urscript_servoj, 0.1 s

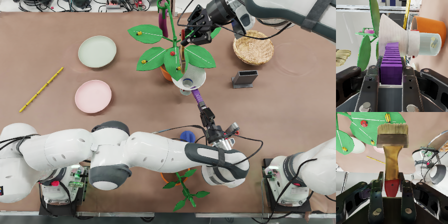R joints 37 -10 3 -112 44 122 107, 380 -29 498, -10 70 -71, -99 -13 1, 30. L joints -82 69 -19 -58 93 63 -39, 261 -119 200, 94 34 3, 4 0 -100, 23. Camera -84 17 1053, 35 1 -94, 0 -100 -1
servoj([0.6399, -0.1800, 0.0538, -1.9593, 0.7623, 2.1346, 1.8595]) # right
rq_move(164) # right
servoj([-1.4367, 1.1978, -0.3320, -1.0199, 1.6257, 1.0961, -0.6860]) # left
rq_move(186) # left

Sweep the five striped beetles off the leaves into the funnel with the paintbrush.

servoj([0.6509, -0.1137, 0.0656, -1.8945, 0.7778, 2.1484, 1.8657]) # right
rq_move(255) # right
servoj([-1.4620, 1.2556, -0.3208, -0.9326, 1.6296, 1.0683, -0.6456]) # left
rq_move(254) # left
